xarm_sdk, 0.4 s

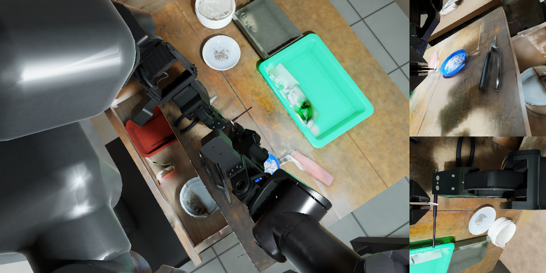R 311 -72 105, 33 71 -63, 89 0 46, 2. L 284 -40 103, 33 -70 -63, 34 71 -62, 4. Camera 126 -227 961, 13 21 -97, 85 -52 0
right.set_servo_cartesian([311.1, -71.8, 104.7, 143.5, -38.6, 115.0])
right.set_gripper_position(18)
left.set_servo_cartesian([284.1, -39.5, 102.7, -135.9, 27.9, 179.2])
left.set_gripper_position(35)

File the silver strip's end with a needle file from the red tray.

right.set_servo_cartesian([310.6, -71.8, 104.4, 143.5, -38.7, 115.0])
right.set_gripper_position(0)
left.set_servo_cartesian([262.9, -40.9, 93.9, -135.5, 27.8, 179.4])
left.set_gripper_position(0)
